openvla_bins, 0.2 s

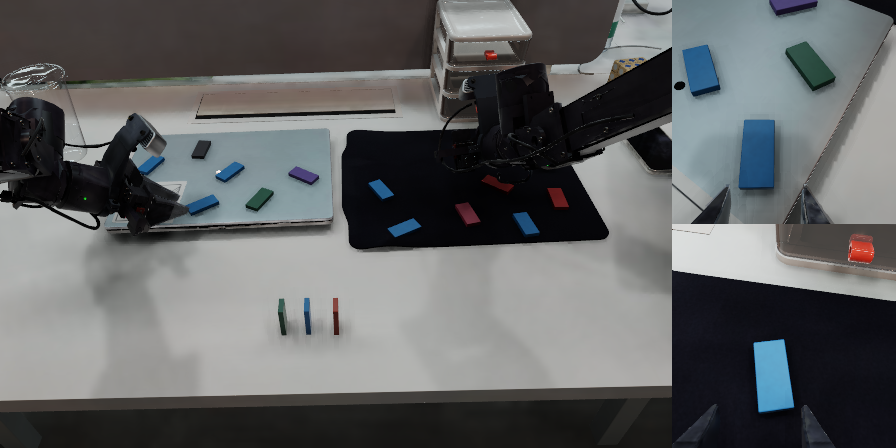R 215 -117 836, -14 -9 99, 98 -15 13, 40. L -223 -29 730, 69 12 72, 57 52 -64, 36. Camera 520, -3 -74 -68

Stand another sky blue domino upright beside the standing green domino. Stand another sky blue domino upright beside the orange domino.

128 128 128 128 128 128 121 128 128 128 128 128 128 110
